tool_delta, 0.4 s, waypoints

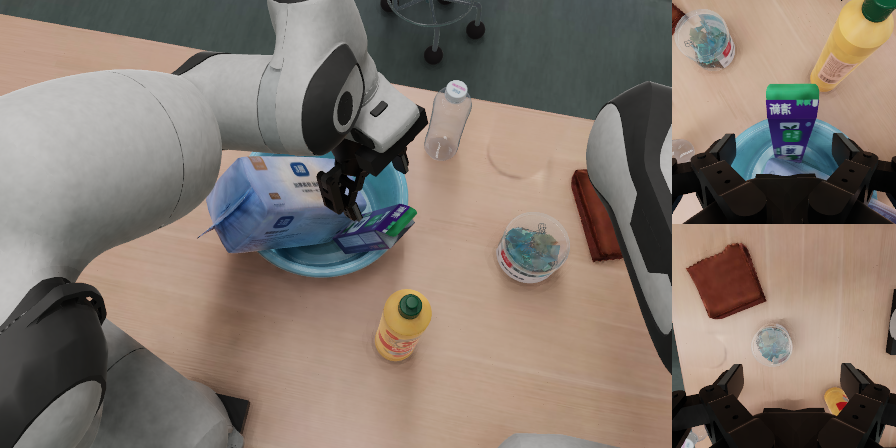R 345 740 326, -1 100 -1, -21 -1 -98, 85. L 56 841 393, 27 94 -23, -67 1 -74, 85. Camera 1061, 0 92 38, 100 0 0

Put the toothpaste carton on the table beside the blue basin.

L500508564498500502500
